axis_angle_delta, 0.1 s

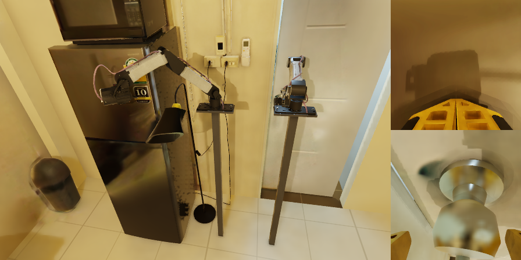R 478 -203 1050, 87 14 -48, 16 -99 0, 84. L -172 677 1425, 74 63 -25, 30 3 95, 0. Camera -1170 -4 1919, 79 24 -56, 23 -97 -9

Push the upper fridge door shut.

right position: -0.3 -0.2 0.4; rotation: 0.19 0.51 -0.84 1.6; gripper: 9.4
left position: -2.8 0.0 2.0; rotation: 0.34 0.15 0.93 3.8
